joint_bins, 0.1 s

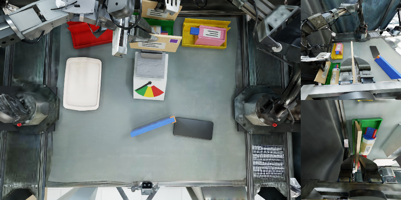R joints -48 35 -28 16 67 132, 386 -35 116, 2 36 -93, -100 5 -1, 6. L joints 37 2 14 -68 38 82, 198 -19 265, -8 -90 -43, -100 8 1, 6. Camera -10 -1 705, 7 -2 -100, 0 -100 2

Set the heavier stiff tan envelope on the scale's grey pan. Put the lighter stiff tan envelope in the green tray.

128 130 128 128 126 128 2 128 128 128 128 128 128 0
